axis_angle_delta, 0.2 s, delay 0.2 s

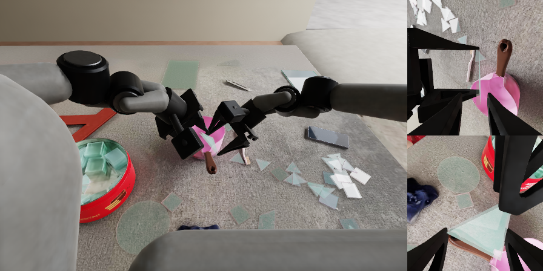R 401 27 228, -23 73 -64, 82 50 28, 58. L 394 64 273, 20 -54 -82, -25 78 -57, 26. Base. Camera 62 59 603, 70 -1 -72, -1 -100 0

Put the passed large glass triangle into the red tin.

right position: 0.0 0.0 0.0; gripper: 5.3
left position: -0.5 -2.1 -3.3; rotation: 0.30 0.93 -0.19 1.8; gripper: 2.7
base: 0.0 0.0 0.0
